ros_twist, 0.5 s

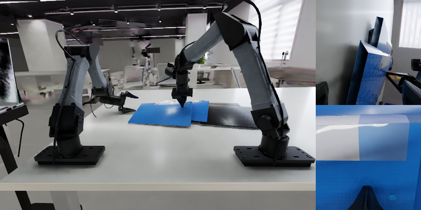R 374 -84 60, 33 -7 -94, -19 -98 0, 1. L 456 190 45, 28 -92 -27, 6 -27 96, 78. Camera -408 8 307, 95 5 -30, 4 -100 -3

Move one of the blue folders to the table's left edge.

right_twist: {linear: {x: 0.000, y: 0.000, z: 0.000}, angular: {x: 0.00, y: 0.00, z: 0.00}}
right_gripper: {position: 0.000}
left_twist: {linear: {x: 0.004, y: -0.063, z: 0.003}, angular: {x: 0.01, y: 0.01, z: -0.01}}
left_gripper: {position: 0.079}
